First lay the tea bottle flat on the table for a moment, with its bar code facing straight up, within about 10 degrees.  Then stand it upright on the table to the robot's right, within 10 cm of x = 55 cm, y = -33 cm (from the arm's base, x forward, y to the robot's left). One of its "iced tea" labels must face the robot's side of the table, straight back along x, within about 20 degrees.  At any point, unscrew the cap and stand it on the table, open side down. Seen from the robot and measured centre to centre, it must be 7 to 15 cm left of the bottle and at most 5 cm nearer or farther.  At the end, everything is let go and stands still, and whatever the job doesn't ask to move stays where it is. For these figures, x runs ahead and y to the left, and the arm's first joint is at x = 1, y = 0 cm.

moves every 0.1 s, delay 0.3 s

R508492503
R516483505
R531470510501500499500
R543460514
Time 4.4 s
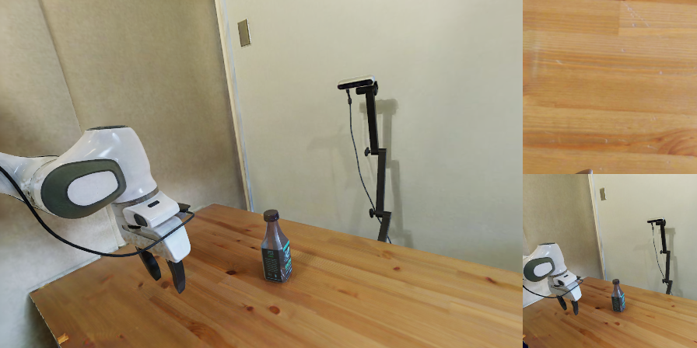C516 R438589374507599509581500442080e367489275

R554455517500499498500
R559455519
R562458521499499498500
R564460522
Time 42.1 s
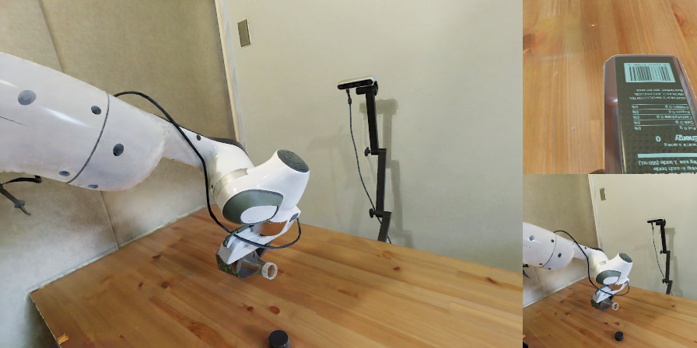C516 R477601401459584537572504570063e422502300

R501505515509496503490
R502503515508496502490
R501502515507496501490
R501502514507496501490
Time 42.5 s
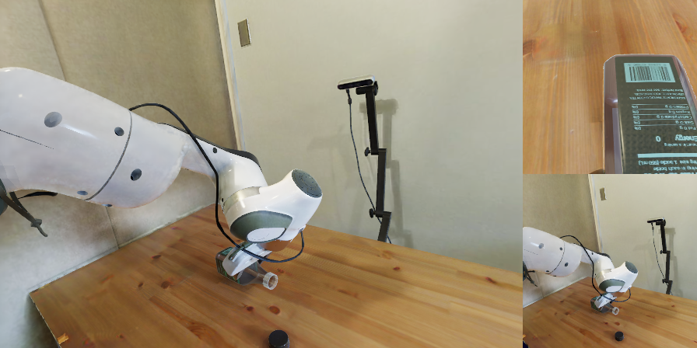C516 R476605401454578542571504570063e426504299

R502500514507496500490
R501499514507496500490
R501497514507496500490
R501496514507496500490
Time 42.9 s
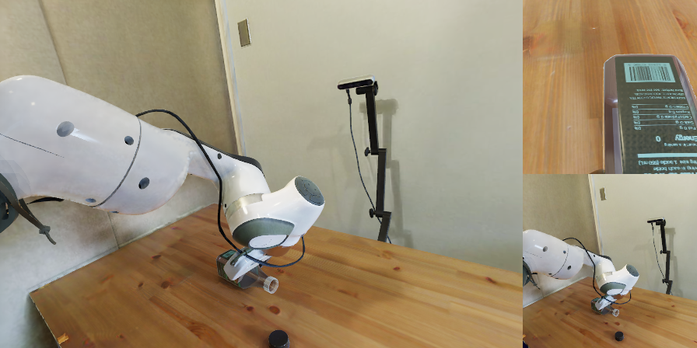C516 R477608402453577543571504570063e428506299

R501495514506496500490
R501495514506496501490
R501495513506496501490
R501495513506496501490
R501495513506496501490
R501495513506496501490
R501495513506496501490
R502495513506497501490
R503495510505498501490
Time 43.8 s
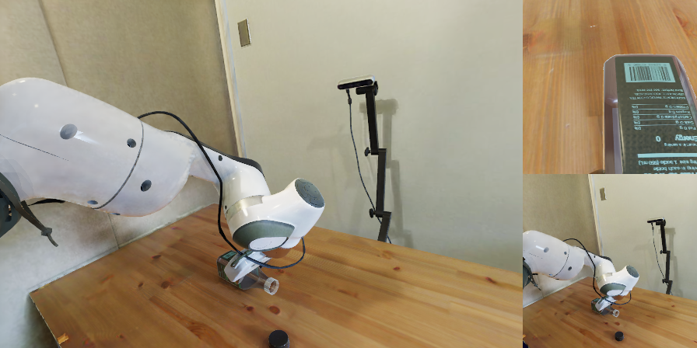C516 R477608402453577543571503571063e428506299

R503496506503499501490
R503497503
R502497502
R501497502
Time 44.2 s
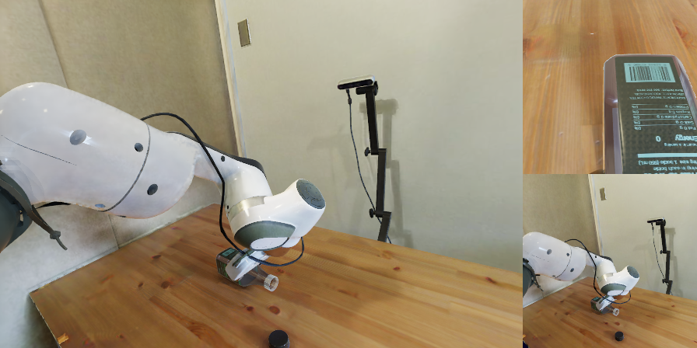C516 R476608404452575545569501572063e430507299

R501497501
R500497501
R500497501
R500498501
R500498500
R500498500
R501498500
R500498500
R500498500
R500498500
R500498500
R500498500
R500498500501499500518
R500498500501500500518
R500499500500500501512
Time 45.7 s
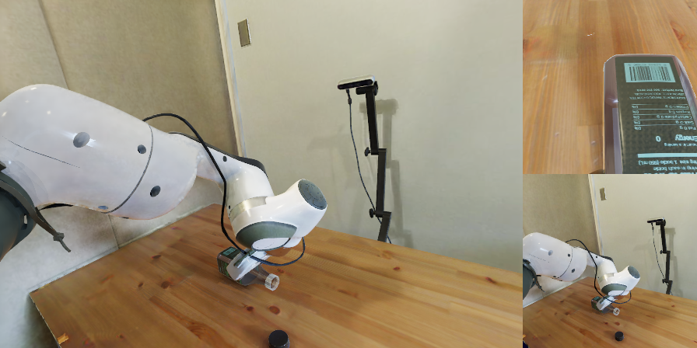C516 R477608405452575546569500572063e430508299

hold
hold
hold
hold
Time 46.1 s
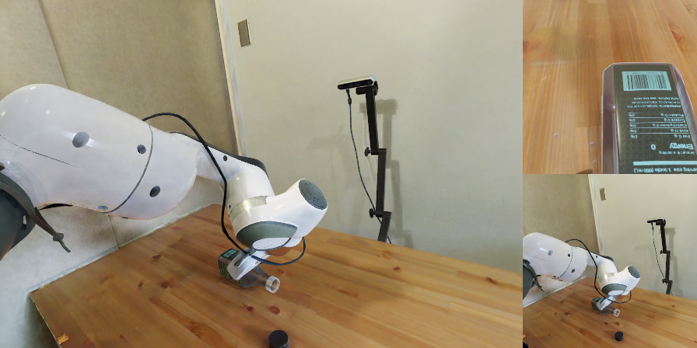C516 R477607405452574546569500572079e430508299

hold
hold
hold
hold
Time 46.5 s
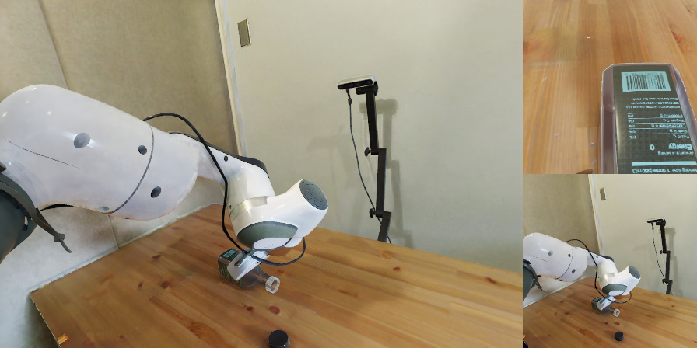C516 R477607405451574546569500573079e431508299

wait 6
R500500500499500499492
R500500500500500499492
R500500500500500499485
R500500500500500499485
R500500500500500499485
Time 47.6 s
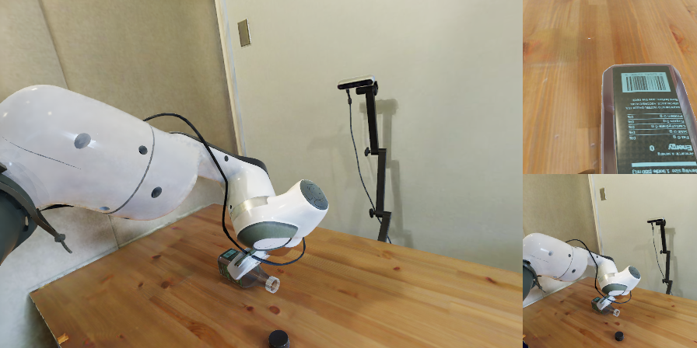C516 R477607405451574546569500573074e431508299

R500500500500500499485
R500500500500500499485
R500500500500500499492
R500500500500500499492
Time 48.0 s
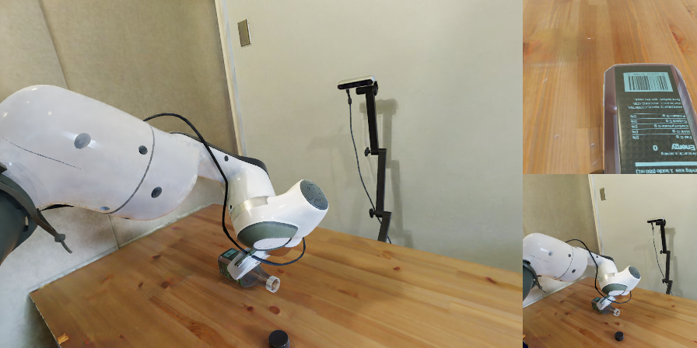C516 R477607405451574546569500573063e431508299

R500490499497500497492
R501480498495499494490
R504467492490499487490
R506457485484498482490
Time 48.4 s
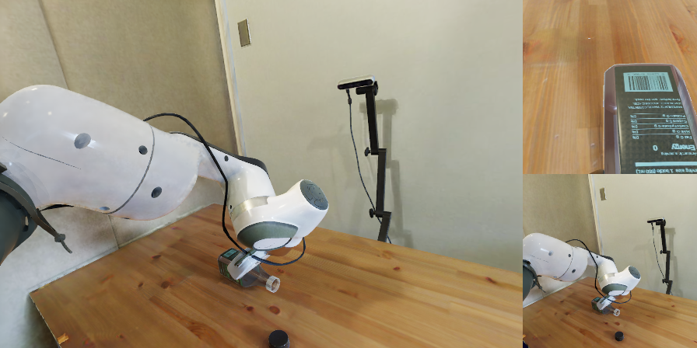C516 R477607405451574546569500573063e430508299

R508453473480498478490
R511453465479498477490
R516461456479498477490
R519470450480499478490
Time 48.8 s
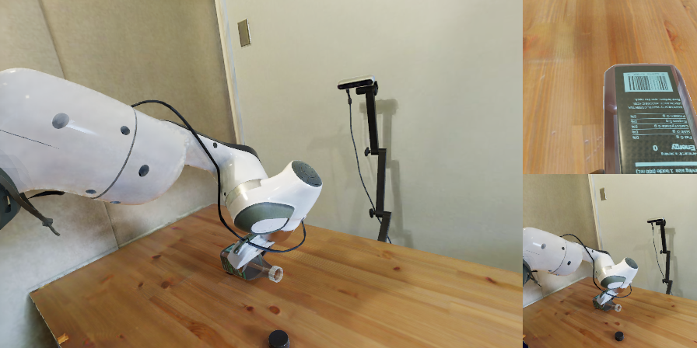C516 R480600405458581541568498573063e426504300

R516482456484500483490
R516489455485500485490
R517493453485500485490
R516494455485500485490
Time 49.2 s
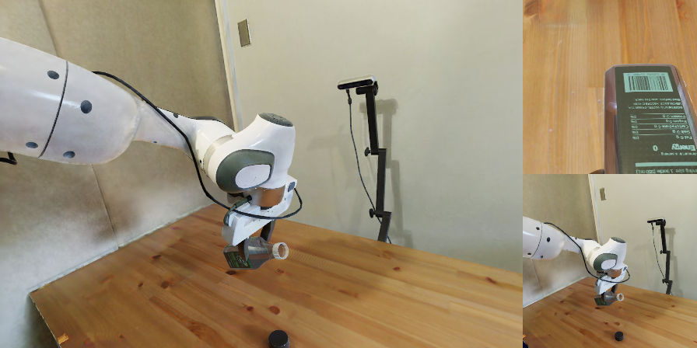C516 R485588396477594525566496575063e414497300

R517493453485500484490
R518492451485499483490
R518491453486499483490
R519491451486500482490
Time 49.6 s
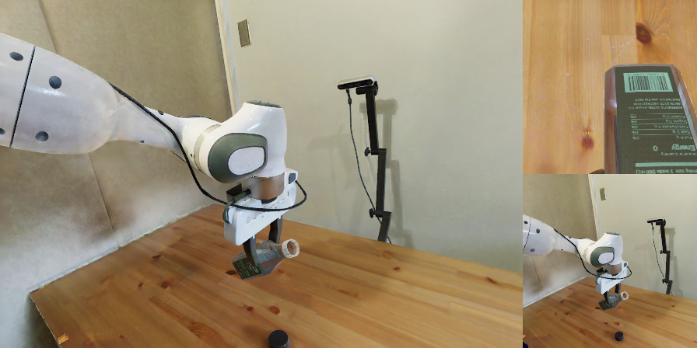C516 R491586385490599513565497576063e409495300

R520492450485500482490
R519493452486500483490
R519494452486499482490
R520494451486499481490
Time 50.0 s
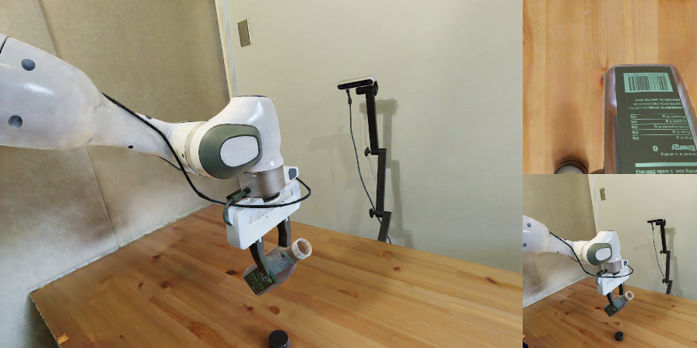C516 R498584373504600500563497578063e404493299

R517494455487499483490
R517495454486499482490
R518494452484499480490
R513495461487499483490
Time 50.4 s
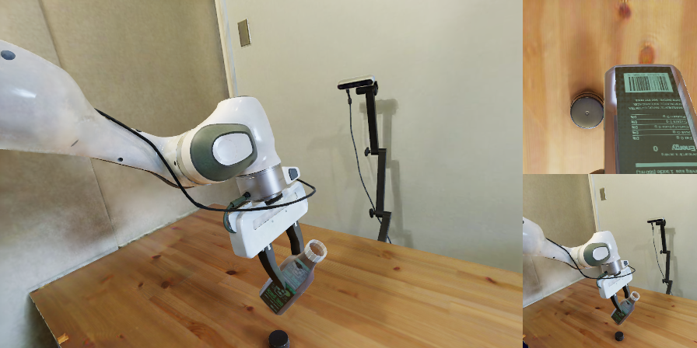C516 R506583360519597487562498579063e400491298

R512498462487499482490
R513500462485498481490
R512504463483498478490
R509509467483498478490
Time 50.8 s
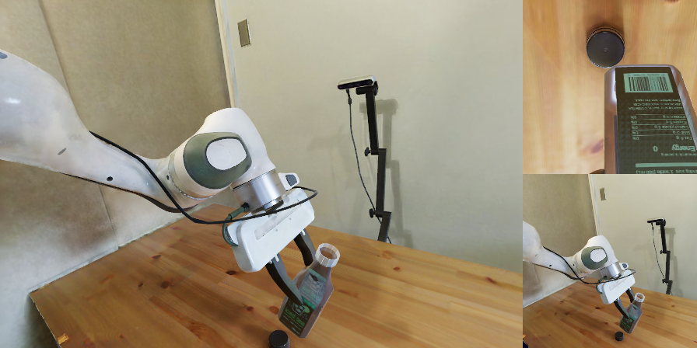C516 R512583350535590475561499579063e397491298

R504513477487498482490
R500515486490498486490
R499514493493498490490
R500511497495498493490
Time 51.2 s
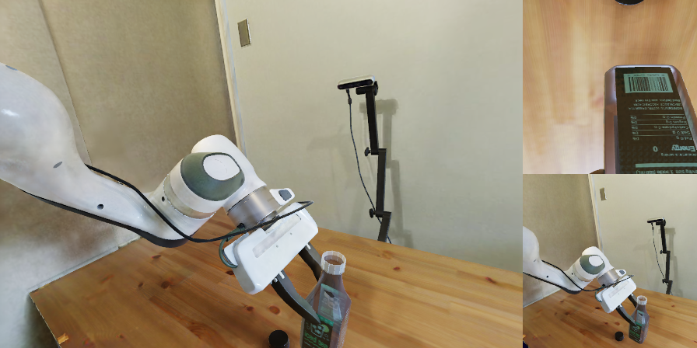C516 R517585340552576461560500580063e396490298

R500511499497499496490
R501510499498499498490
R501511499
R501512499
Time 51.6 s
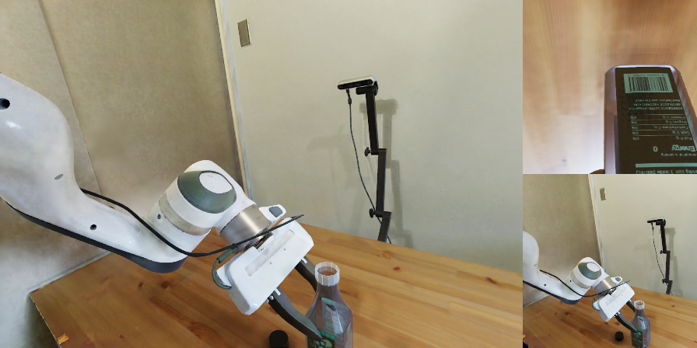C516 R516589338559568457559500581063e396491298

R501512499
R501511500
R501508500
R501505500
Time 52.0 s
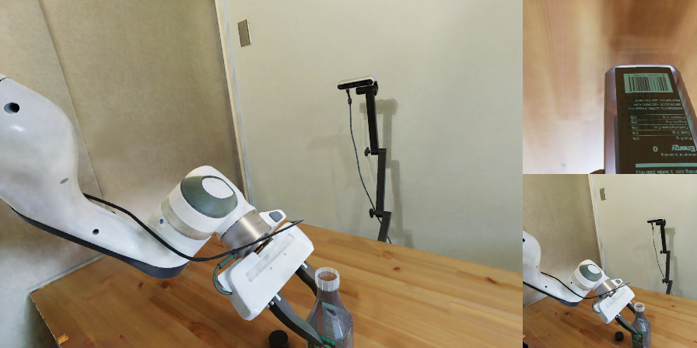C516 R516591338559568457559500581063e398491298

R501503500
hold
hold
R499502500
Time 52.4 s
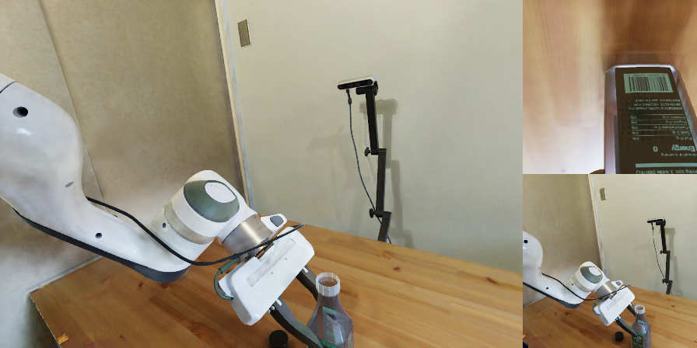C516 R516593338559568457559500581063e399491298

hold
hold
hold
hold
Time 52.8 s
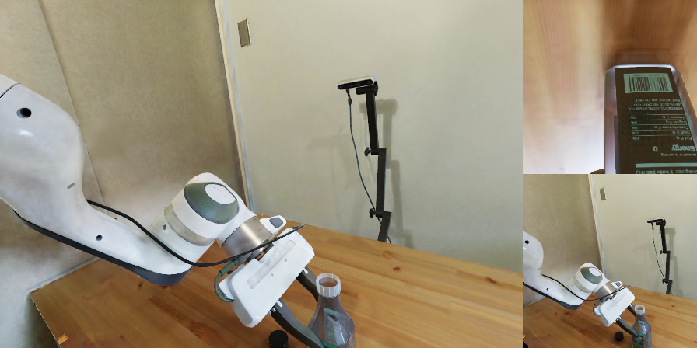C516 R517594338560567457558500581063e399491298

R499499501500500500518
R500499500500500500518
R500499500500500500512
hold
hold
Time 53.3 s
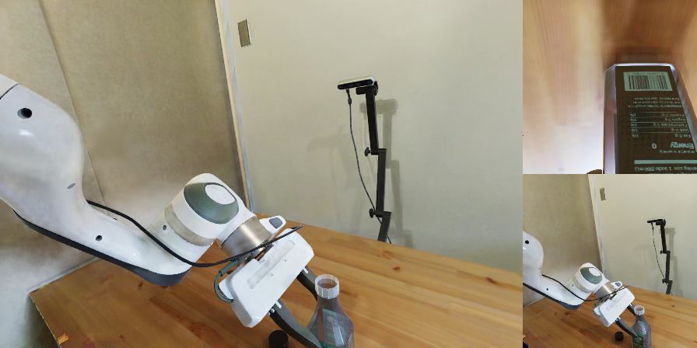C516 R517594338560567457558500581072e399491298

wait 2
R495494501
R489490503
R485485505
R482480507
R478475506
R476473506
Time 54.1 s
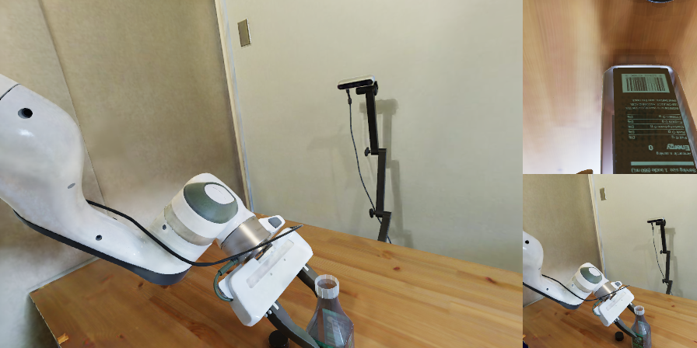C516 R516593339561567457558500582079e399491298

R471468507
R468464508
R467461508
R467460508
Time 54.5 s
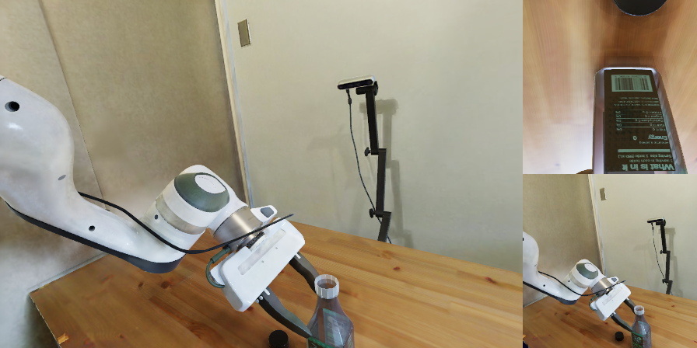C516 R513589343562567458558498581079e395490299

R471465505
R475471503
R482482499499500503500
R487490497499500503500
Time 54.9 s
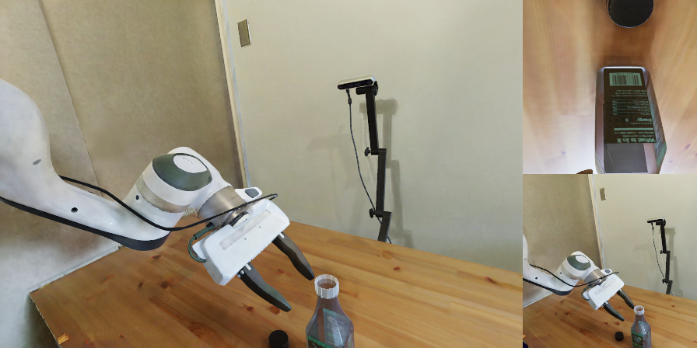C516 R506579348562566457558498581079e387489299

R491496495499500503500
R491498495499500504500
R491498495499500504500
R492498495499500504500
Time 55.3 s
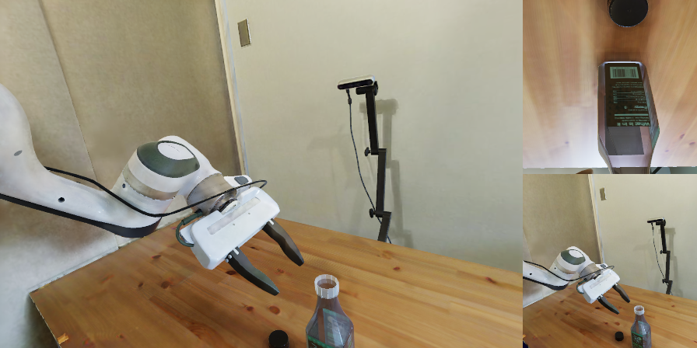C516 R503573349563565457558497581079e382489299

R492498495499500504500
R492498495499500504500
R492498496499500504500
R492498496499500504500
R493497496
R494496497
R494496497
R494496497
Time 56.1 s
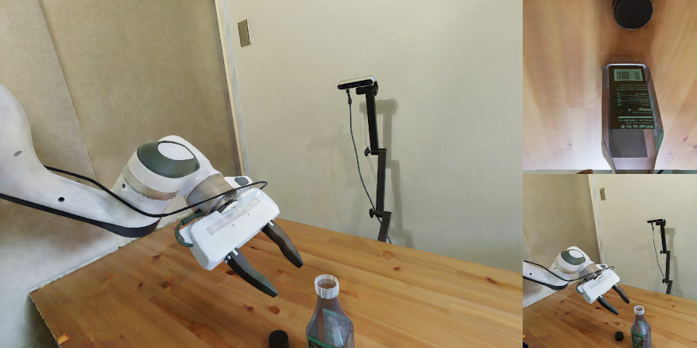C516 R502574349561566457559498581079e382489299

R494496497
R494496497
R494496497
R495495497
R497496497
R498498498
R499501498
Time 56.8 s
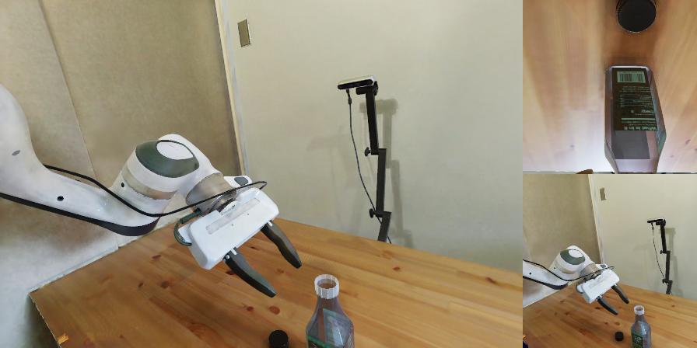C516 R502574349560567457559500581079e382489298

R499503498
R499503498
R499502499
R499502499
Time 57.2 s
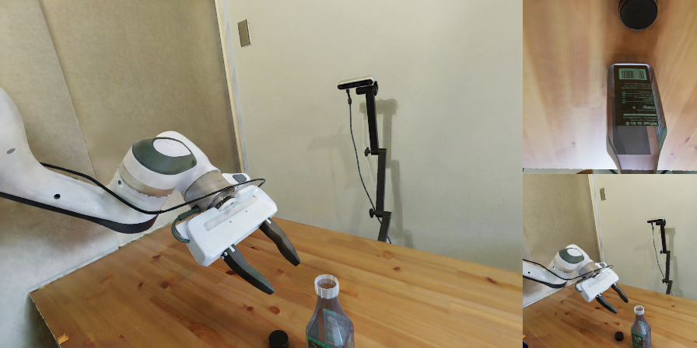C516 R501573348560567456559500581079e380489298

hold
hold
hold
hold
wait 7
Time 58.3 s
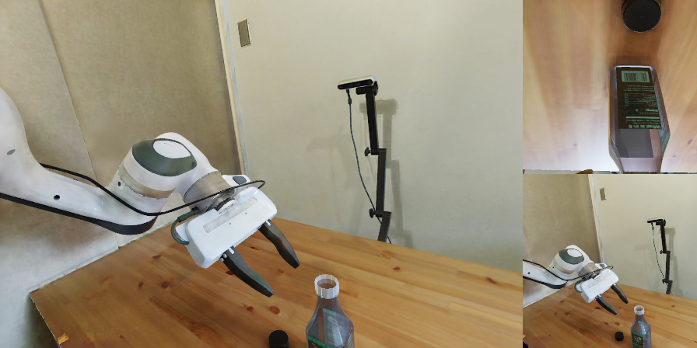C516 R501573348560567456559500581079e380489298

hold
hold
hold
hold
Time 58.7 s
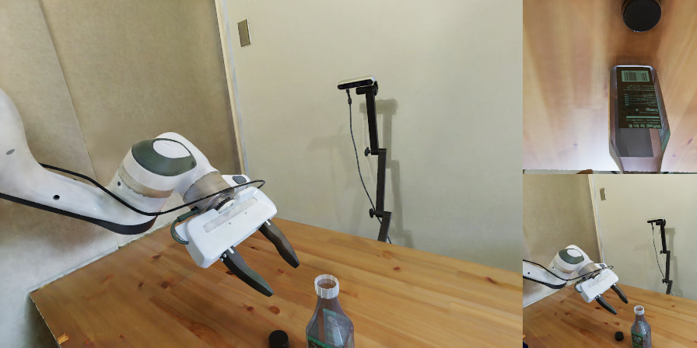C516 R501573348560567456559500581079e380489298

hold
hold
hold
hold
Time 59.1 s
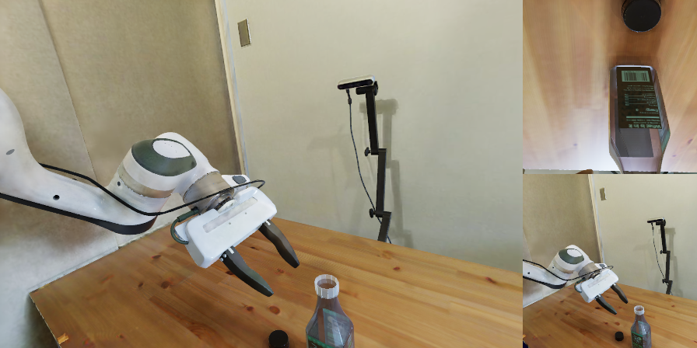C516 R501573348560567456559500581079e380489298

done
